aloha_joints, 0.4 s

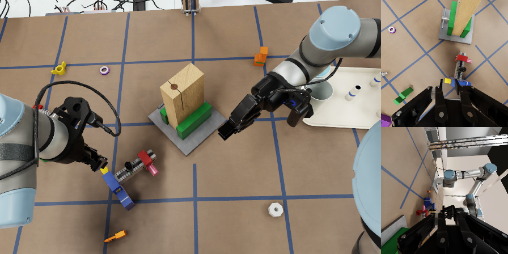R joints 86 -60 90 -43 -43 99, 422 -78 218, -61 78 -14, -9 11 99, 22. L joints -84 -79 -132 -53 80 44, 399 233 146, 12 -17 -98, -62 -78 6, 33. Camera 170 -22 809, 41 3 -91, -2 -100 -4
[-1.462, -1.385, -2.310, -0.916, 1.398, 0.760, 0.38, 1.494, -1.051, 1.573, -0.748, -0.753, 1.729, 0.25]

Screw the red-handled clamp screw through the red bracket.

[-1.270, -1.677, -2.067, -0.937, 1.466, 0.048, 0.38, 1.494, -1.051, 1.573, -0.748, -0.753, 1.729, 0.25]
